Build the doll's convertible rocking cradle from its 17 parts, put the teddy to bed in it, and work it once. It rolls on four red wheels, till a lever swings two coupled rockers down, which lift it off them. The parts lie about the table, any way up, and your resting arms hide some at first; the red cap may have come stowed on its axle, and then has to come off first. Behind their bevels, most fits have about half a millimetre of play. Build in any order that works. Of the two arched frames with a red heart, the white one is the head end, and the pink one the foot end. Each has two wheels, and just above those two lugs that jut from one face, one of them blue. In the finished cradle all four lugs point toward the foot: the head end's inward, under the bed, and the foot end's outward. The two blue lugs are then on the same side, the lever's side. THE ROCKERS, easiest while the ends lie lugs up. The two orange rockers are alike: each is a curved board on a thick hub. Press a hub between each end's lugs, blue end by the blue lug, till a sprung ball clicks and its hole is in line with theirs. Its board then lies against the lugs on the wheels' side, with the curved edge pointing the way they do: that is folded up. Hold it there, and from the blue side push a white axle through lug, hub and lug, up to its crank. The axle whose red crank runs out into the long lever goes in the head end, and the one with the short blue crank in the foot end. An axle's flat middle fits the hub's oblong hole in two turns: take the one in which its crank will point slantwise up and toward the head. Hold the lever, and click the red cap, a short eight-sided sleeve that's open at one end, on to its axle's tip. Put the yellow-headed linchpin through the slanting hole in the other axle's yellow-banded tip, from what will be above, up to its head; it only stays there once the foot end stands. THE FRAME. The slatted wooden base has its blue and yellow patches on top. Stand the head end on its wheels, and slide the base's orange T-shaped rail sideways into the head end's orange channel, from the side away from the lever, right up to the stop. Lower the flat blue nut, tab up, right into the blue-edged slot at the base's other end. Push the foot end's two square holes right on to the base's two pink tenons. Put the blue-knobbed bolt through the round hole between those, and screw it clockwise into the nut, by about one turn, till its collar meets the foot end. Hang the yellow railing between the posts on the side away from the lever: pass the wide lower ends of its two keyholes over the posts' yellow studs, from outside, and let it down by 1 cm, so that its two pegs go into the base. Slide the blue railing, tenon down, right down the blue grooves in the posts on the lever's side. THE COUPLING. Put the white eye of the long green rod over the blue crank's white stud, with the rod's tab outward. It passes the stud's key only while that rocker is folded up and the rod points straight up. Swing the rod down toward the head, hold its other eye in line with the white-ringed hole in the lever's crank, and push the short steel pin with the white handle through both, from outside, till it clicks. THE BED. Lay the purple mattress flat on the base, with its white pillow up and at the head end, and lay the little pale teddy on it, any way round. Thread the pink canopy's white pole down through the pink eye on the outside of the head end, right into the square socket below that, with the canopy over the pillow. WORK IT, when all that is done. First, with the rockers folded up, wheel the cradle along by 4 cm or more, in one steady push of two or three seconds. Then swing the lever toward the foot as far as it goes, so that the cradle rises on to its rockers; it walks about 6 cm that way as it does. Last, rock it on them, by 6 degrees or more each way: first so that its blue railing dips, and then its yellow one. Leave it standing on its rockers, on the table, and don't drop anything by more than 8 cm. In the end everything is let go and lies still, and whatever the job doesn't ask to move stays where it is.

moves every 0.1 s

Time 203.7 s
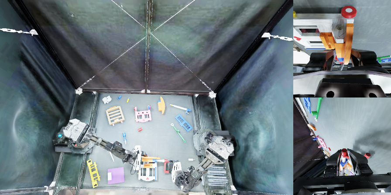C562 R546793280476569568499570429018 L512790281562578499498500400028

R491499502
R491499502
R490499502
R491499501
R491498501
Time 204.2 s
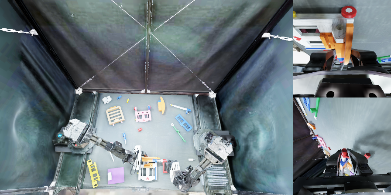C562 R544793280476569568499570429018 L512790281562578499498500400028

R493499502
R493498501
R493498501
R492498501
R492499501
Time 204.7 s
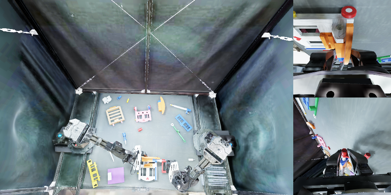C562 R542793280476569568499570429018 L512790281562578499498500400028

R493499502
R495498501
R497498501
R498499500
hold
R498499500
R498499500
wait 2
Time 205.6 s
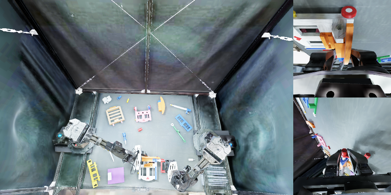C562 R540792281476569568499570429018 L512789281562578499499500400028

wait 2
R497499500
R495499500
R496500500
R496500500
R495500500
R495500500
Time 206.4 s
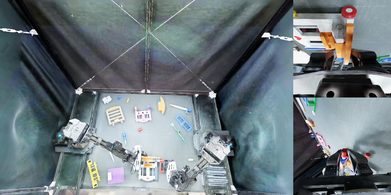C562 R538792281476569568499570429018 L512789281562578499499500400028

R495500500
R495500500
R495500500
R497500500
R497500500
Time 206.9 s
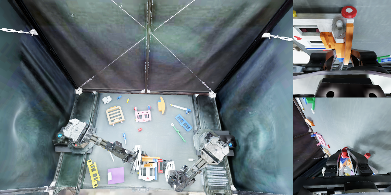C562 R536792281476569568499570429018 L512789281562578499499500400028

R496500500
R496500500
R497500500
R497500500
R496500500
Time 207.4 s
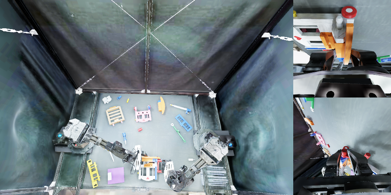C562 R534792281476569568499570429018 L512789281562578499499500400028

R496500500
R497500500
hold
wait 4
R499500500500499501517 L500500500500500500517
R499500500500499501517 L500500500500500500517
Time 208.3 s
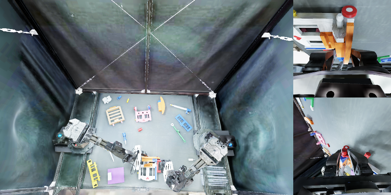C562 R533792281475569568499570429025 L512789281562578499499500400035

R500499500500500501514 L500500500500500500514
R504501500
R504501499
R504501499
R503501499
